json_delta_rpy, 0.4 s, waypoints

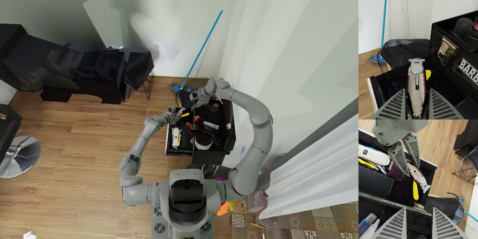R 665 -106 204, 30 27 -92, 90 22 36, 39. L 672 15 36, 59 -42 -69, -56 -83 1, 37. Camera -163 38 1340, 52 -2 -85, -4 -100 0

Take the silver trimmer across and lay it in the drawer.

{"right": {"position": {"x": -0.9, "y": -1.5, "z": -0.3}, "rotation": {"roll": -0.3, "pitch": 0.0, "yaw": 0.2}, "grip": 0.34}, "left": {"position": {"x": -8.7, "y": -14.3, "z": -36.7}, "rotation": {"roll": -2.8, "pitch": 8.7, "yaw": 24.8}, "grip": 0.19}}
